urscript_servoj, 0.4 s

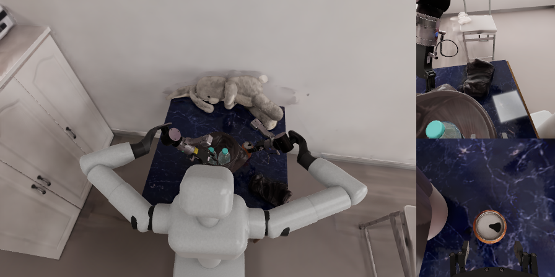R joints 115 68 -127 -106 87 39 9, 466 -229 155, 41 37 -83, 67 -74 0, 70. L joints -101 53 102 -115 -67 24 -46, 305 -9 253, -16 -75 -64, -98 21 -1, 41. Camera -195 -17 1263, 54 3 -84, 5 -100 -1
servoj([1.9989, 1.1849, -2.2245, -1.8587, 1.5230, 0.6788, 0.1509]) # right
rq_move(2) # right
servoj([-1.7607, 0.9318, 1.7720, -2.0005, -1.1680, 0.4237, -0.7977]) # left
rq_move(106) # left

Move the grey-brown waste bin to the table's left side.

rq_move(0) # right
servoj([-1.7263, 0.9130, 1.7898, -2.0055, -1.1523, 0.4051, -0.7595]) # left
rq_move(255) # left
